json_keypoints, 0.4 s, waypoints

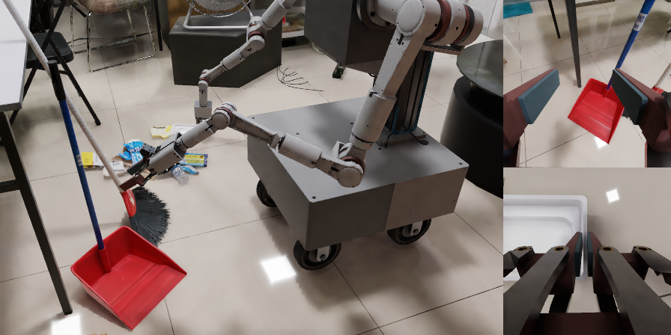R 323 -846 48, -4 -38 -93, -95 29 -8, 6. L 760 136 498, 75 -31 -59, -38 -92 1, 61. Base. Camera 781 1175 1209, -28 -78 -56, -94 34 0
{"right": {"points": [327.8, -800.4, 159.0, 335.2, -849.2, 48.9, 310.5, -841.8, 46.9]}, "left": {"points": [670.8, 174.1, 569.1, 744.8, 98.8, 498.8, 775.8, 174.2, 498.1]}, "base": [0.0, 0.0, 0.000]}

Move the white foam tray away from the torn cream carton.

{"right": {"points": [325.7, -802.1, 172.7, 336.3, -850.4, 62.7, 312.3, -843.8, 60.3]}, "left": {"points": [676.1, 160.4, 569.3, 749.7, 84.1, 500.1, 781.7, 158.1, 499.5]}}
